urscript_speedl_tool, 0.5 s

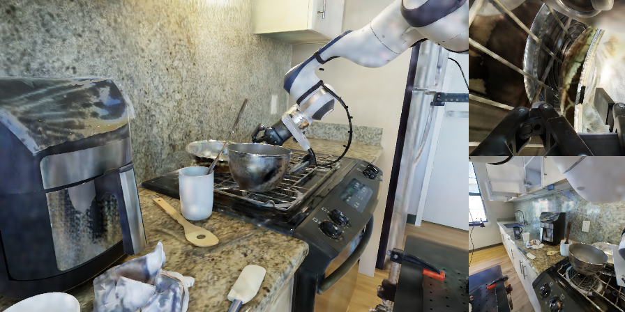R 70 254 995, -76 65 -4, -64 -76 -6, 48. Camera 355, 0 25 97, 100 -2 0

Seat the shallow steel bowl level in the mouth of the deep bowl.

speedl(in_tool([-0.001, 0.000, 0.001, 0.00, 0.00, -0.01]), a=5)
rq_move(243)
